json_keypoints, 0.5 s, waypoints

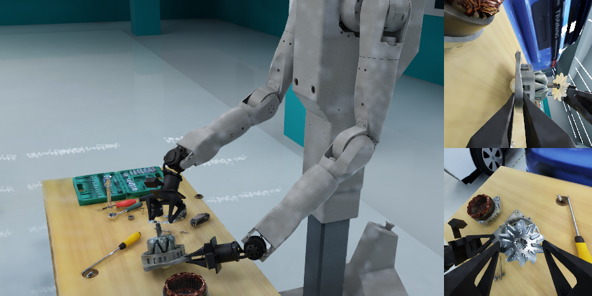R 667 74 150, 43 60 -68, 64 -73 -24, 74. L 608 188 59, 88 -41 -23, 6 -39 92, 14. Base. Camera 966 1519 926, -31 -89 -34, -94 33 0
{"right": {"points": [615.2, 1.9, 231.2, 636.4, 108.4, 161.6, 696.7, 39.5, 138.6]}, "left": {"points": [502.7, 237.5, 87.1, 609.5, 181.6, 74.6, 607.5, 194.9, 43.6]}, "base": [0.0, 0.0, 0.000]}

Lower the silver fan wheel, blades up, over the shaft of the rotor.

{"right": {"points": [620.2, 1.9, 217.3, 654.9, 92.1, 141.3, 689.0, 52.8, 129.1]}, "left": {"points": [502.7, 237.7, 87.2, 609.1, 184.4, 68.4, 607.9, 192.3, 50.1]}}
